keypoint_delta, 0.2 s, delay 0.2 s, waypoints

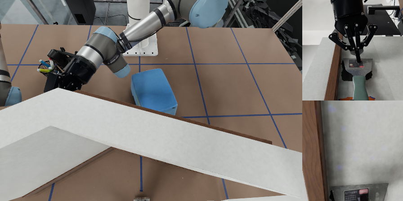R -378 354 27, 76 20 -61, -13 98 15, 0. L -266 347 124, -38 5 -92, 4 100 4, 26. Camera 703, 5 91 42, 100 -5 0

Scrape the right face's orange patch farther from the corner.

R505498510497508501498499499 L501499510500472498502523501
